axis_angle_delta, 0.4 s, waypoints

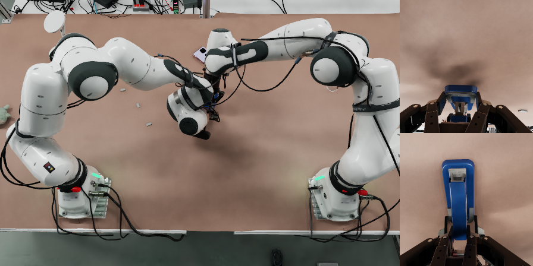R 354 1 53, -42 13 -90, -29 -96 0, 25. L 351 2 17, 64 -19 -75, 29 96 0, 57. Camera -286 19 1137, 42 1 -91, 1 -100 -1

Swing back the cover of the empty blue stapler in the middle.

right position: 0.5 -0.3 1.9; rotation: -0.30 -0.95 -0.06 0.9; gripper: 0.0
left position: 0.0 0.1 0.1; rotation: 0.09 -0.99 0.08 0.2; gripper: 1.6
